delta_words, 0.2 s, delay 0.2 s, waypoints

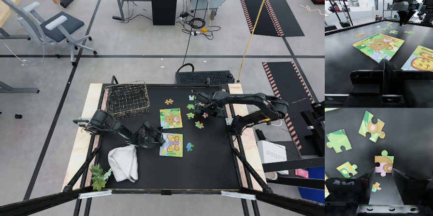R 303 880 349, 0 100 0, 98 0 -19, 40. L -11 897 258, 68 39 62, 67 0 -74, 0. Camera 910, 0 91 42, 100 0 0

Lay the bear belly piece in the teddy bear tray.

R left 40 up 11 near 5 tipaway 0 close 4 L right 0 tipnear 1
